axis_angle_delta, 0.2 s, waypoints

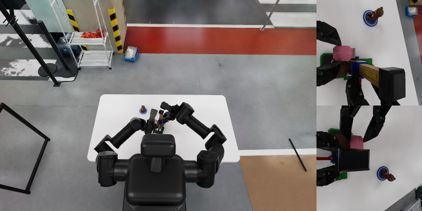R 506 -40 99, 17 48 -86, 96 -29 3, 28. L 465 28 81, 51 -13 -85, -28 -96 -2, 39. Camera -189 -4 1384, 54 0 -84, 1 -100 1

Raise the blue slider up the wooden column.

right position: 0.0 0.0 0.0; gripper: 0.0
left position: -0.1 -0.4 0.0; rotation: 0.05 0.85 -0.53 0.8; gripper: 0.0
